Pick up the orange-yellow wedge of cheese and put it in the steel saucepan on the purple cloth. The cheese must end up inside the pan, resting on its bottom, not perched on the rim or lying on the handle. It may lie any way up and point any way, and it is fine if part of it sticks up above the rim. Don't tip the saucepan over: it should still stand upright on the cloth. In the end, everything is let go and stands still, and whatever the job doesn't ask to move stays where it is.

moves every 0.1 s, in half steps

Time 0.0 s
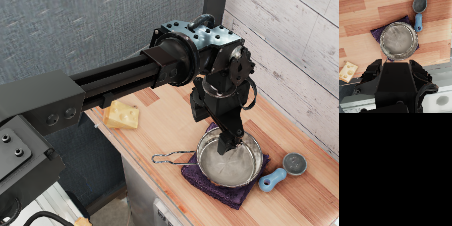C557 R519625324503600499450502587051

R480502515500508500500
R460502525500518500500
R434506544501526502500
R419512555501530502500
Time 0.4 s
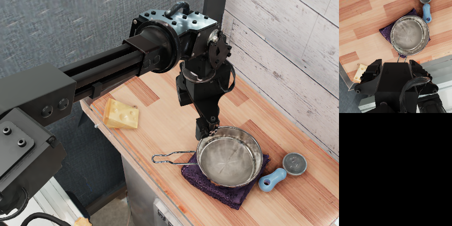C557 R512625331502600501467500594051

R409520556499528503500
R409526556498526501500
R413540552496526502500
R417548551496528502500
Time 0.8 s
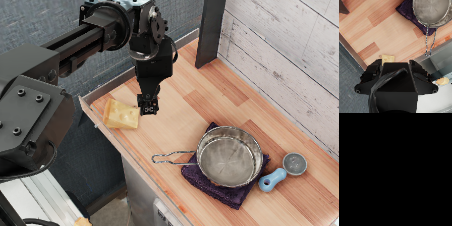C557 R494630343500600502492498600051

R435554537496524502500
R450558527496520500500
R474544515497514499500
R490536502496508500500
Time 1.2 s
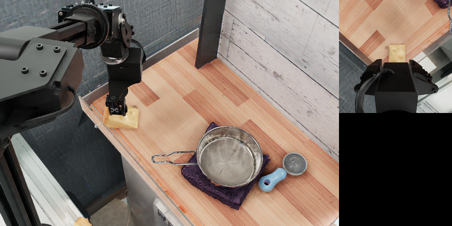C557 R485640349499600502506498600051

R503518497
R503508492
R504502494
R504502494
R506502493
R504502494
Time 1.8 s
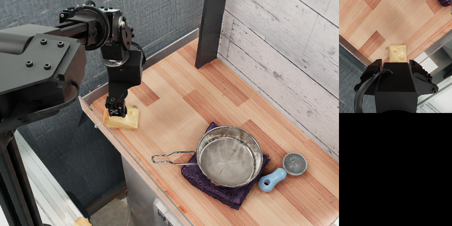C557 R485641349499600502507499600051

R503500497
R503500497
hold
hold
R502516499
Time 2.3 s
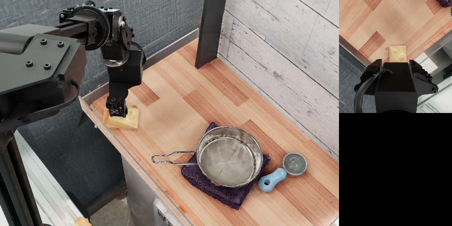C557 R485641349499600502507498600051

R499532498
R499544498
R499550492
R500542494
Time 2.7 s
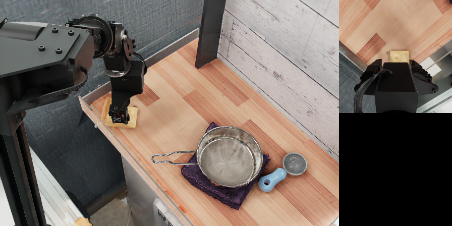C557 R486648350500600504507496600051

R500534494
R497528493
R494526491
R492522490496500502460
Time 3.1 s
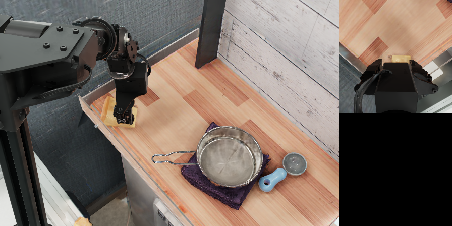C557 R487649351501600506507494600045

R492520490496500502460
R493518488494500500462
R494512490494500502481
R493506492
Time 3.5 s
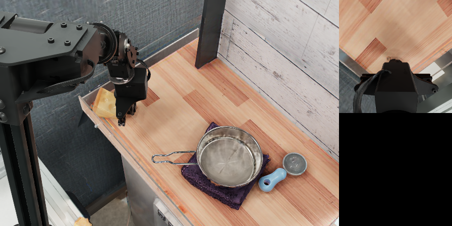C557 R487652350501600505508495600000

R493506492
R495506493
R495506493
R496504495
R497502497
R497504497
hold
R506492504500504500500
R513484512500508500500
R522488513500512500540
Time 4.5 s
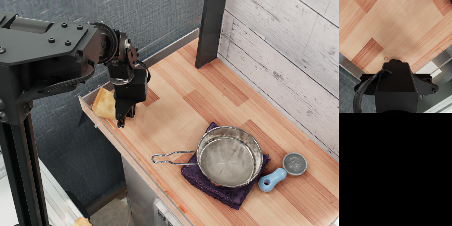C557 R487652349500600500509500600005

R530492520502516499540
R530500520504516498540
R526502522507516497522
R519504516507510497509
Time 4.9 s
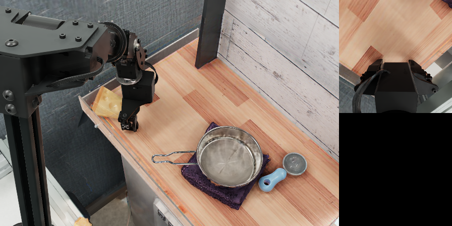C557 R489654349500600498516502599049

R515506516506506498500
R512506514506504498500
R513506512506504498500
R513502512506504498500
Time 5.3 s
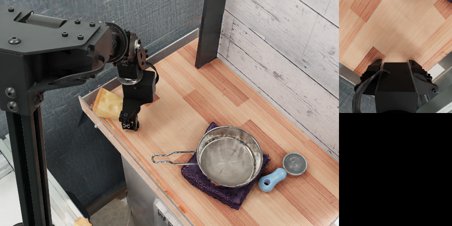C557 R489654350500600500516500599050

R513500510506504498500
R513500510504504498500
R513500512506504498500
R513500512506504498500
R511500511504504498500
R512498513506504498500
R513500510506504498500
R513494510506504498500
R513486512506504498500
R507484517506506498500
R503484518506506498500
R505486517506508498500
R508488514506504498500
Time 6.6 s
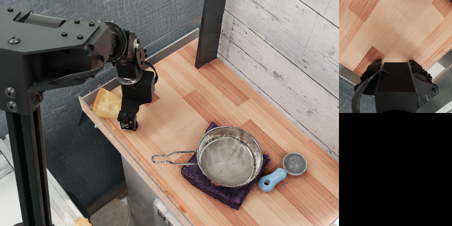C557 R489654350500600499518501598050

R509488516506504498500
R510490513506504498500
R510490515506504498500
R510490515506504498500
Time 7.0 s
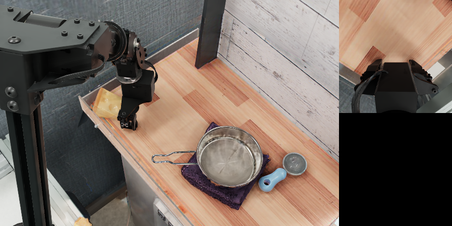C557 R489654351500600500518501598050

R508492510
R507492506
R504494505
R504496505
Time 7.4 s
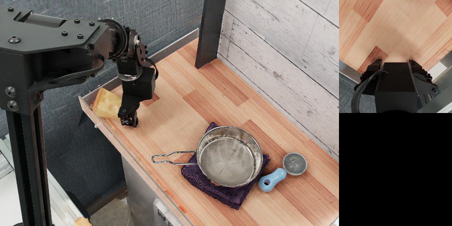C557 R489653352500600500519500598050

R502496504
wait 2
R495500498
R488500496
R480500497
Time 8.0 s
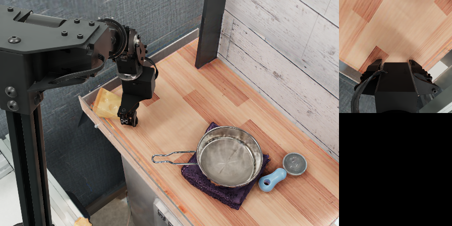C557 R489653352500600501521499598050

R471498503
R470498506
R471500503
R477500503
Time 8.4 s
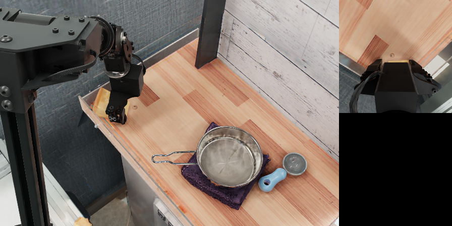C557 R484653353500600501521499598050

R483500500
R491500499
R495500498
hold
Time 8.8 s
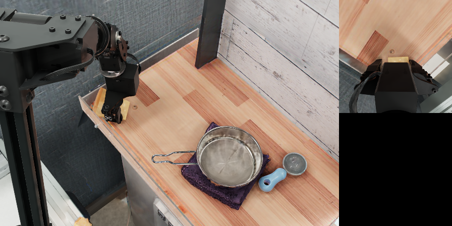C557 R483653353500600501521499598050

hold
R493500499
R488504496
R490504497500498500460
R496502495500498500460
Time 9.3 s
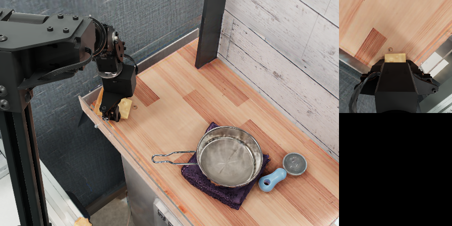C557 R482653353500600501521499598038

R499500498500498500462
R497500499502500499463
R497500499502500499463
R497500499500498500463
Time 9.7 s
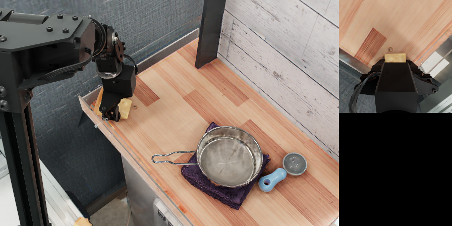C557 R482653353500600501521499598038

hold
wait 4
R506474498
R511448495
R529418491
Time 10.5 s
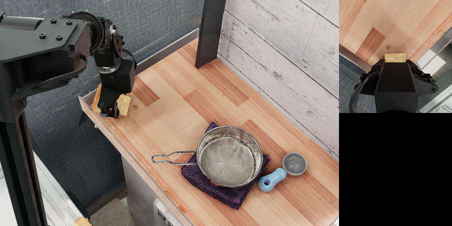C557 R482648351500600499519501598038

R546402486
R566404476
R579414470506506500490
R593436458504508500490
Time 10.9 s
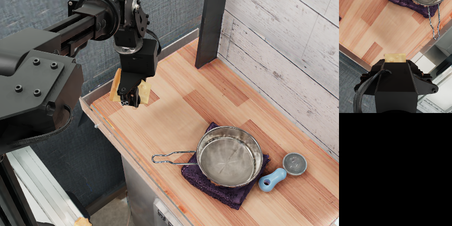C557 R493631345501600499516501599038

R601452451504508500490
R605476445505508502490
R608492441503510503490
R606512437503510501490
